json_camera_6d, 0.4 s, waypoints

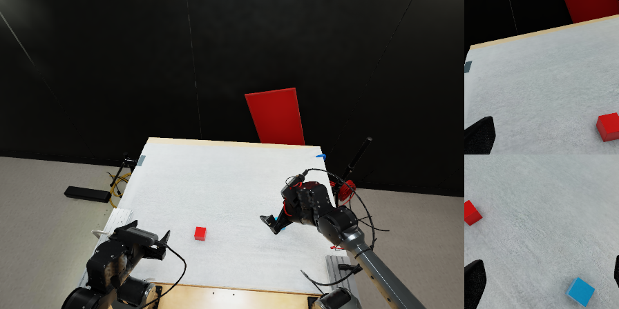R 132 163 721, -50 7 87, 71 -55 45, 100. L -238 222 687, 24 -37 90, 96 24 -15, 100. Camera 880, 3 -65 -76
{"right": {"position": [0.132, 0.163, 0.721], "rotation": [-0.505, -0.833, -0.225, 0.706, -0.548, 0.448], "gripper": 0.100}, "left": {"position": [-0.238, 0.222, 0.687], "rotation": [0.163, -0.895, -0.416, 0.958, 0.244, -0.150], "gripper": 0.100}}

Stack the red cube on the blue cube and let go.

{"right": {"position": [-0.026, 0.200, 0.798], "rotation": [-0.775, -0.546, -0.318, 0.268, -0.740, 0.617], "gripper": 0.100}, "left": {"position": [-0.238, 0.222, 0.687], "rotation": [0.163, -0.895, -0.416, 0.958, 0.244, -0.150], "gripper": 0.100}}
